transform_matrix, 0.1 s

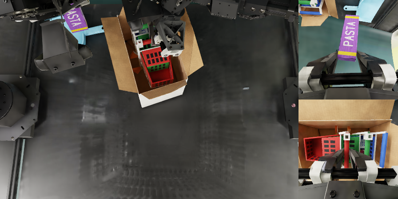R 149 18 176, -8 38 -92, 97 24 1, 9. L 154 193 354, 55 6 -83, -26 96 -11, 41. Camera -165 8 802, 24 3 -97, 1 -100 -3
right matrix: -0.229 0.970 -0.084 0.149 0.892 0.244 0.380 0.018 0.389 0.012 -0.921 0.176; gripper: 0.009
left matrix: -0.795 -0.259 0.548 0.154 -0.274 0.960 0.056 0.193 -0.541 -0.105 -0.834 0.354; gripper: 0.041

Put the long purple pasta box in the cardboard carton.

right matrix: -0.246 0.964 -0.097 0.138 0.890 0.264 0.371 0.013 0.384 0.005 -0.923 0.169; gripper: 0.000
left matrix: -0.795 -0.259 0.548 0.154 -0.274 0.960 0.057 0.193 -0.541 -0.105 -0.834 0.354; gripper: 0.030
